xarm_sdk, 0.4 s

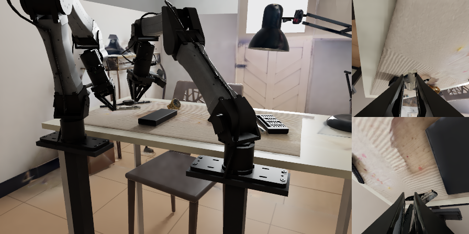R 291 206 78, -4 25 -97, -54 -82 -19, 20. L 207 248 59, 19 -29 -94, 84 54 1, 25. Camera -556 -332 279, 88 39 -27, 41 -91 0
right.set_servo_cartesian([291.2, 205.7, 78.2, -168.9, 9.9, -31.2])
right.set_gripper_position(173)
left.set_servo_cartesian([207.5, 247.7, 58.9, 179.7, 20.4, 122.5])
left.set_gripper_position(220)

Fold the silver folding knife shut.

right.set_servo_cartesian([291.5, 147.0, 72.7, -174.0, -0.1, -14.1])
right.set_gripper_position(464)
left.set_servo_cartesian([198.8, 268.5, 33.3, 179.1, 19.9, 125.3])
left.set_gripper_position(0)
